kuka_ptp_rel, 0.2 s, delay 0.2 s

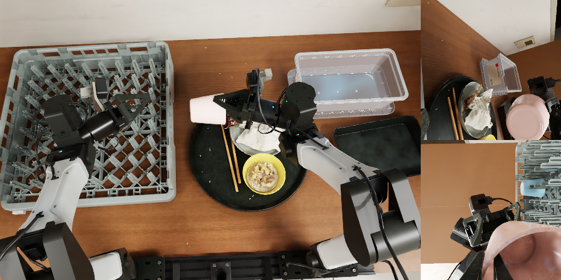R joints 14 96 48 45 -57 88, 373 -11 248, 33 94 -2, -2 -1 -100, 8. L joints 12 84 47 8 59 -41, 388 181 223, 61 -76 -23, -18 -41 89, 89. Camera 24 18 881, 37 0 -93, -5 -100 -1

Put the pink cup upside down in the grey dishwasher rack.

R: GRIP(0.0)
L: PTP_REL {A1 -2.20, A2 1.19, A3 -1.93, A4 7.35, A5 -2.48, A6 -5.52}
